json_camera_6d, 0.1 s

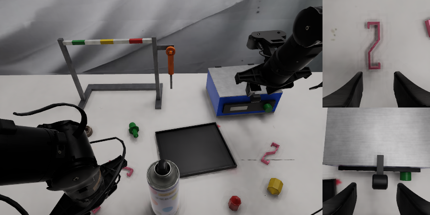R 251 -46 547, 0 39 92, 100 -8 3, 46. L -136 189 433, -12 60 79, 67 -54 51, 37. Camera 480, -5 -73 -68
{"right": {"position": [0.251, -0.046, 0.547], "rotation": [-0.086, -0.917, 0.389, 0.996, -0.081, 0.031], "gripper": 0.046}, "left": {"position": [-0.136, 0.189, 0.433], "rotation": [-0.737, -0.587, 0.336, 0.666, -0.544, 0.510], "gripper": 0.037}}

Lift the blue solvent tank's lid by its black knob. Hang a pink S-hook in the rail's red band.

{"right": {"position": [0.250, -0.046, 0.547], "rotation": [-0.086, -0.918, 0.388, 0.996, -0.080, 0.031], "gripper": 0.045}, "left": {"position": [-0.137, 0.190, 0.433], "rotation": [-0.738, -0.591, 0.326, 0.661, -0.537, 0.524], "gripper": 0.036}}
